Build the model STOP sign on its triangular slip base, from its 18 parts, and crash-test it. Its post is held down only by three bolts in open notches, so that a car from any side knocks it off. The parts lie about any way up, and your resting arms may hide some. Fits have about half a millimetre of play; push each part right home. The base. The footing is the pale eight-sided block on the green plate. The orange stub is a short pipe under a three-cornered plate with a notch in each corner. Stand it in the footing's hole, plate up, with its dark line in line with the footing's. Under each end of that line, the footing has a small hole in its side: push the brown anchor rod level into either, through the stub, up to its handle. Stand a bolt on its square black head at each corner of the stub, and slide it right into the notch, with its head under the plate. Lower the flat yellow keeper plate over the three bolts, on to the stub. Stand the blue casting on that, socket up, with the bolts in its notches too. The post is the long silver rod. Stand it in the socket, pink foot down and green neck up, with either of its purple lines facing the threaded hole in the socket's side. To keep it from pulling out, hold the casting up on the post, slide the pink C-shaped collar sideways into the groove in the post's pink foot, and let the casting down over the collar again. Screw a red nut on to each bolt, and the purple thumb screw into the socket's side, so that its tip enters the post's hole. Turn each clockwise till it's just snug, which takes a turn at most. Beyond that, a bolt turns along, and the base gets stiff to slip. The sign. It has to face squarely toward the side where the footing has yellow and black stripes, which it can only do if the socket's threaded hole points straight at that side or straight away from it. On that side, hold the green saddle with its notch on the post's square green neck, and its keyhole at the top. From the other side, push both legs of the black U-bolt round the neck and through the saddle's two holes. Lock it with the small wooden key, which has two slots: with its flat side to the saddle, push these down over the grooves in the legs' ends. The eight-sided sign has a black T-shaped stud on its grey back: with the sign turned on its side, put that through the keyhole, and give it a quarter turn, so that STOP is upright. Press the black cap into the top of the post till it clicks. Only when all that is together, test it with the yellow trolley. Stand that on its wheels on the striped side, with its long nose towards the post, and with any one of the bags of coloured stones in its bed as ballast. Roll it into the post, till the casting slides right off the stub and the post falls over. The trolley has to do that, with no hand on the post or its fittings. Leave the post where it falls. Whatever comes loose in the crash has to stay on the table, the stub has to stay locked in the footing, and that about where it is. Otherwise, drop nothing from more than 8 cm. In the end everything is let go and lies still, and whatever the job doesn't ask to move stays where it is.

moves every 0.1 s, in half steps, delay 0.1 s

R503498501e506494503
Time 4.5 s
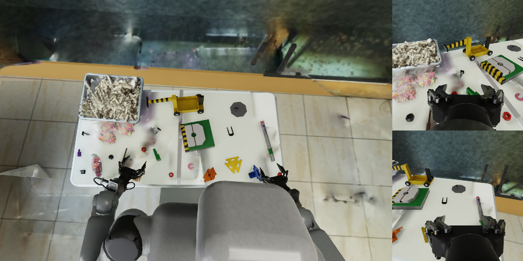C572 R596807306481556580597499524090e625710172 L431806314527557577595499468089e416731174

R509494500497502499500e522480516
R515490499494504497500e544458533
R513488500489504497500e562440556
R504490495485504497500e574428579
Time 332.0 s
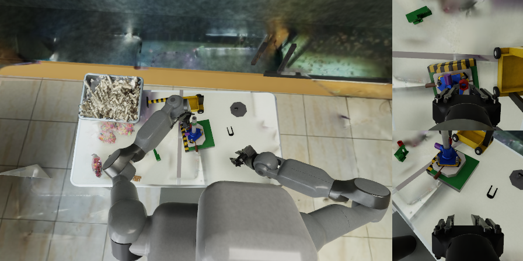C572 R553822322471591530570499572044e643709257 L492825362516599502494499600024e428747287

hold
L498500501
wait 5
L498502501501502497490
L498504501
L498508501
L502508499
L504508498
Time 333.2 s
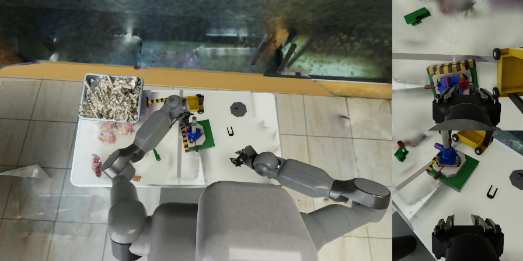C572 R553822322471591530570499572044e643709257 L492826363516599502494499600024e428747287

L504508498
L504508498
L505508497
L505508497
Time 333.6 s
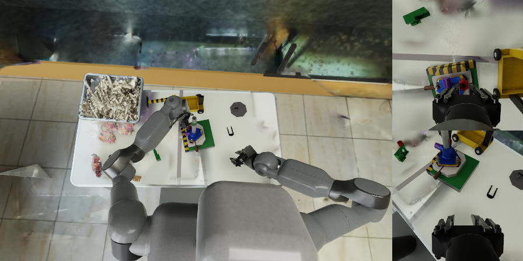C572 R553822322471591530570499572044e643709257 L491828363516599502494499600024e428748287

L505508497
L504508500
L502508499
L502506499
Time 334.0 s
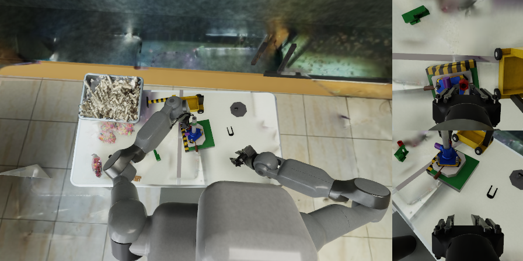C572 R553822322471591530570499572044e643709257 L492829363517599502495499600024e428748287

L502506499
L502508499
L502508499
L502506499
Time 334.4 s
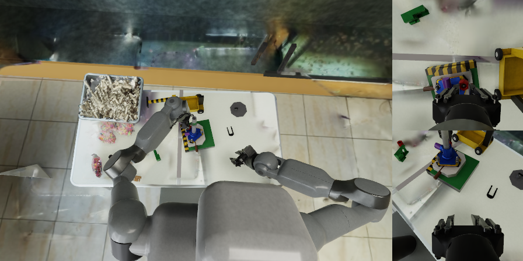C572 R553822322471591530570499572044e643709257 L492830363517599502495499600024e429748287

L502504499
L502504499
hold
hold
L500500500
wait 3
R478498532506484515500
R455496566513470529500
R463500589517466532500
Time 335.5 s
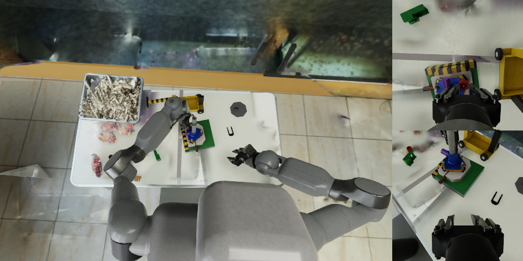C572 R548821325460587530563503577044e643709258 L492830363517599502494499600024e429748287

R460500588517466532500
R460502588517466532500
R456502586517466532500
R456504588517466532500e438542581
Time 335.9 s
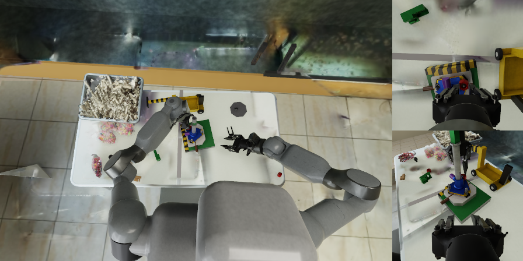C572 R538820342433570525540506591044e638712266 L492830363517599502494499600024e429748287

R450502591517464534500e419552591
R455504582515468528500
R457506574513472525500
R466506551509482518500
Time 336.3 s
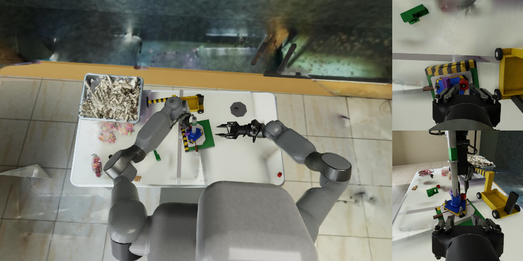C572 R529818357414549512515502599044e624722280 L492830363517599502494499600024e429748287

R475508535505490509500
R484504513500494504500
R493502508
hold
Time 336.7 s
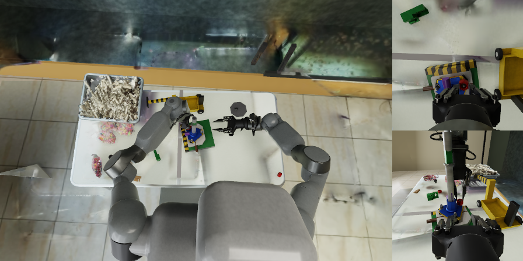C572 R526819363410543507508499600044e612728287 L492830363517599502494499600024e429748287

hold
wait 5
L500500500500518500490
L500500500500538500490
L500500500500544500490
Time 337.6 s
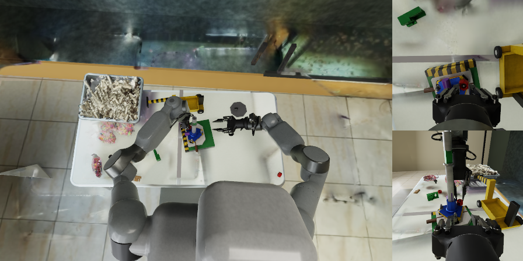C572 R525819363410543507508500600044e612728287 L492830363517598501504499600024e429747288

L500502500498544501490
L499502498498544501490
L500502500500544500490
L500500500500544500490
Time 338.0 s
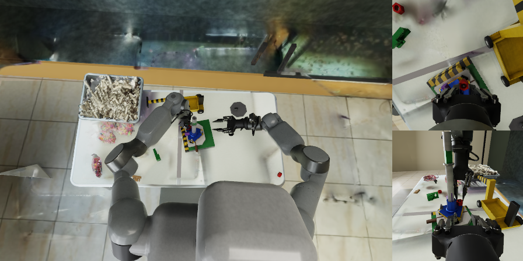C572 R525819363410543507508500600044e612728287 L492830363517598495536499593024e431744293

L499500498498544501490
L499502498498544501490
L500502500499544503490e512472528
L499502498501542502490e512472528
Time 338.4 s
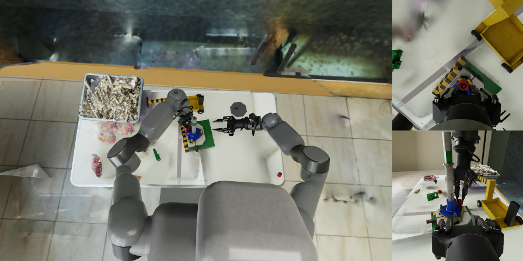C572 R525819363410543507508500600044e612728287 L492830363514598489564499577024e434740297

L499502498500544500490
L499502498498544501490
L499502498498544501490
L499502498498544501490
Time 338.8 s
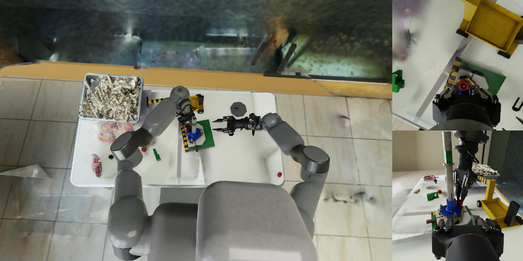C572 R525819363410543507508500600044e612728287 L492830364510598485585499552024e437735302

L499502498500544500490e514466527
L499502498501526502490e504472521
L496502497499508503490
hold
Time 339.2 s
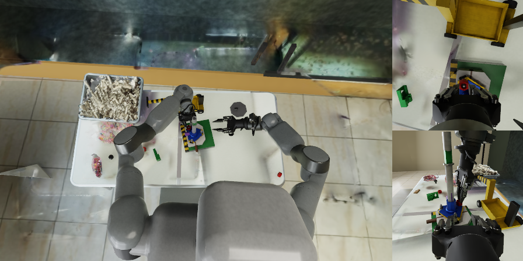C572 R525819363410543507508500600044e612728287 L492830364506598484595499531024e439731306

hold
L499502498500500500514
L499502498500500500507
L499500498500500500506
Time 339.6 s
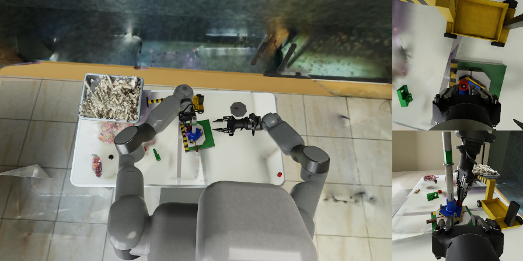C572 R525819363410543507508500600044e612728287 L492831364506598483595500531028e440731306

hold
hold
hold
L500490500
L500482500
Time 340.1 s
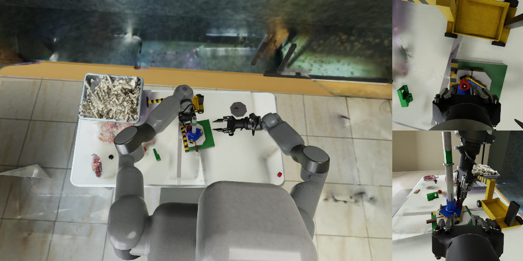C572 R525819363410543507508500600044e612728287 L492831363506598483595500531031e439731306

L502478504
L505480504e490478512
L502488504502476499506e479486504
L495496503502454504506
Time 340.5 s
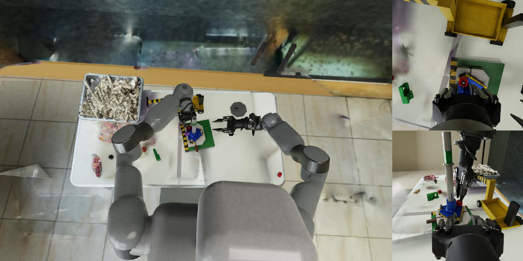C572 R525819363410543507508500600044e612728287 L493827363507598483594499535032e437729307

L496500497501446502505
L504500495500446500500
L504498498502444499500
L504498498502444499500e478536466
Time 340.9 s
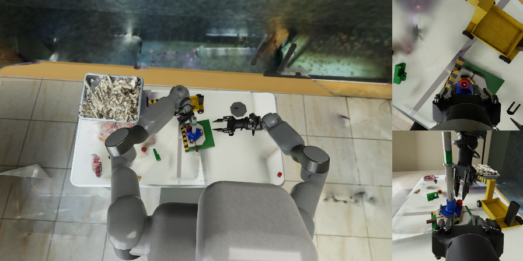C572 R525819363410543507508500600044e612728287 L491827363510599488573501569037e431731303

L505500497502446499500e483540462
L509500495501446497500
L505498497502446499500
L504498498502444499500
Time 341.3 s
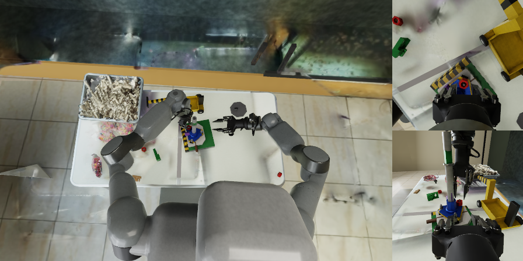C572 R525819363410543507508500600044e612728287 L491827363514599494539500592037e428737297

L505498497501470497500e496524475
L505498497501494497500e502516486
L506498499
L506500499
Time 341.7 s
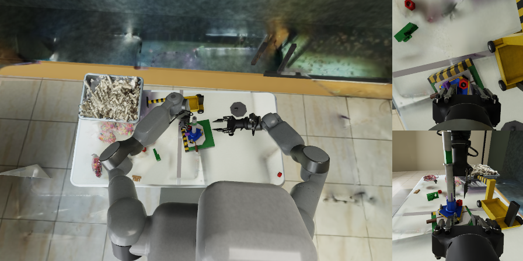C572 R525819363410543507508500600044e612728287 L491827363515599498521499598037e426740293

hold
hold
hold
hold
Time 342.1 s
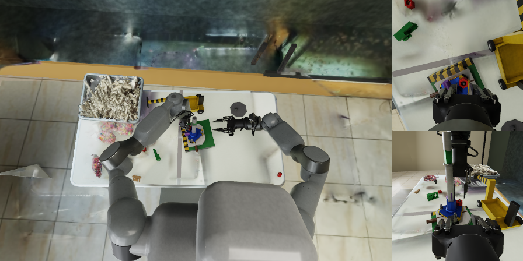C572 R525819363410543507508500600044e612728287 L492827363515599498521499598037e426741293

hold
L500506500
L500514500500502500500
L500518500
L499518498
L499512498
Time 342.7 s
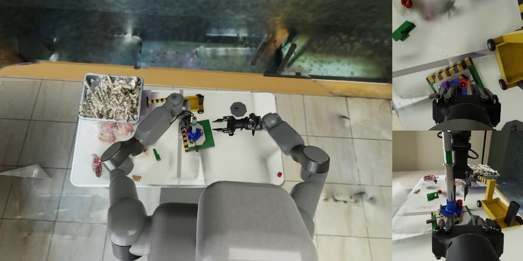C572 R525819363410543507508500600044e612728287 L492829363516599498522499598037e427741293

L498510496e510512493
L499504498501500502463e508512494
L501502497498500501463
L500498500500500500475
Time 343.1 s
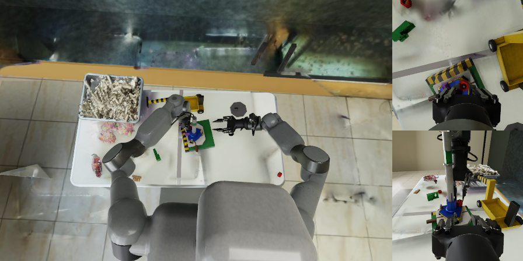C572 R525819363410543507508500600044e612728287 L492831363515599498522499598025e428743292

L500498500500500500476
L500500500500500500476
L500502500500500500476
L500502500500518500490
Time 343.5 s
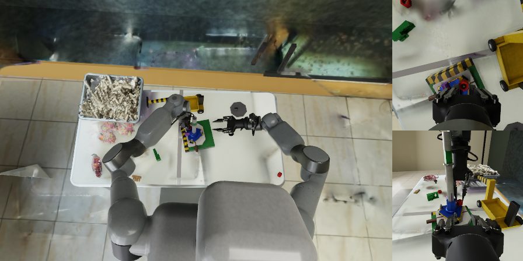C572 R525819363410543507508500600044e612728287 L492831363515599498522499598025e429743293

L500504500500536500490
L498502501498540501490
L498502501498540501490
L498502501498540501490
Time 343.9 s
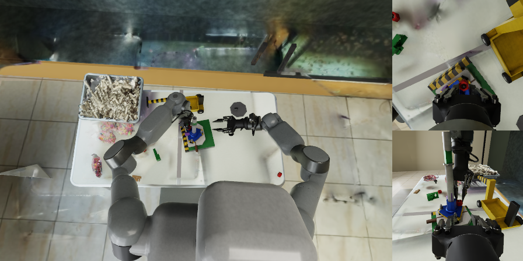C572 R525819363410543507508500600044e612728287 L492831363514599494545499589025e430741295

L500502500501540502490
L500502500501540502490
L500502500498542501490
L498502501498540501490
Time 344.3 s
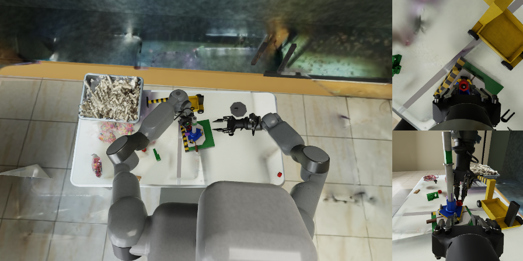C572 R525819363410543507508500600044e612728287 L492831363512599490569499572025e433738299

L497502499498540501490
L497502499499540503490
L500502500501540502490
L500502500500542500490e513470525
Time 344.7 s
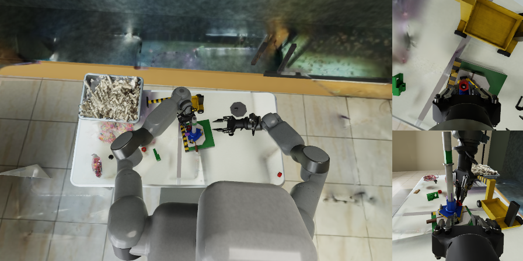C572 R525819363410543507508500600044e612728287 L492831363508599487588500548025e437735303

L498502501498542501490e512464528
L497502499499524503490
hold
hold
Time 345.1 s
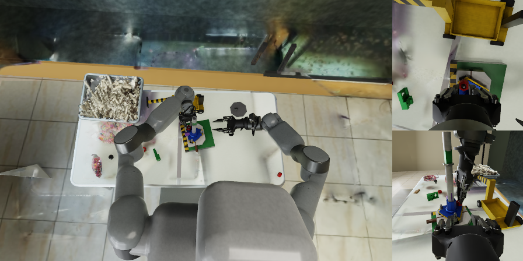C572 R525819363410543507508500600044e612728287 L492831364504599485596500528025e439730306

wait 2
L497502499500500500514
L497502499500500500507
L499502498500500500505
hold
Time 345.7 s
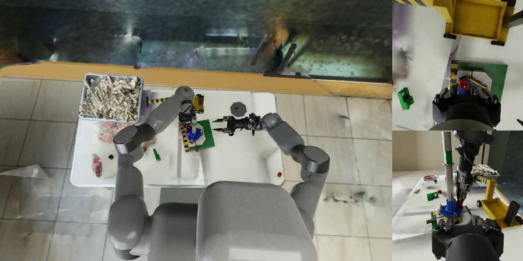C572 R525819363410543507508500600044e612728287 L492831363504599485596500528032e439730306

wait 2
L501490502
L499482503
L499478503
L502478504e488478511
